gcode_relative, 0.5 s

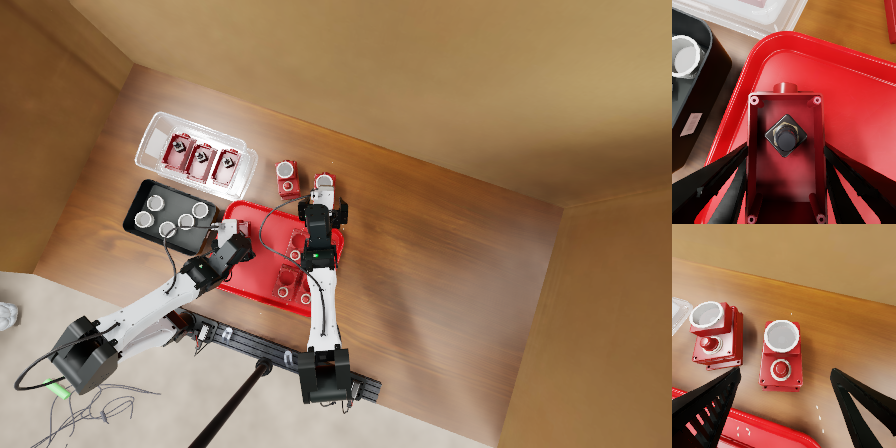R 505 -41 109, 71 22 -67, 29 -96 0, 93. L 300 184 39, 42 20 -88, 39 -92 -3, 67. Camera 365 -132 944, 10 4 -99, 34 -94 0

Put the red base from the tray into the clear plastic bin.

T1 G91 G1 X-0.1 Y-1.0 Z-0.5 A0.0 B0.0 C0.0 S93.2
T2 G91 G1 X-2.2 Y1.1 Z55.4 A0.0 B-0.2 C-0.1 S25.7
